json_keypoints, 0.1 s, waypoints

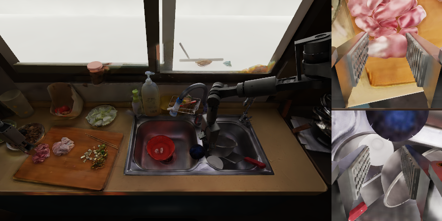R 491 -223 241, 2 -13 -99, 97 23 -1, 32. L 442 662 257, -1 0 -100, -28 -96 0, 36. Base. Camera 61 -3 959, 68 0 -73, 0 -100 1
{"right": {"points": [488.7, -207.8, 359.8, 465.4, -229.3, 241.1, 516.3, -217.5, 240.5]}, "left": {"points": [443.1, 661.6, 376.8, 434.1, 634.8, 256.8, 449.7, 688.6, 256.7]}, "base": [0.0, 0.0, 0.000]}

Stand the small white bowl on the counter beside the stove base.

{"right": {"points": [489.6, -234.3, 350.5, 460.6, -267.8, 235.8, 509.1, -245.1, 229.5]}, "left": {"points": [442.9, 660.9, 376.7, 435.0, 637.8, 256.6, 448.7, 685.6, 256.8]}, "base": [0.0, 0.0, 0.001]}
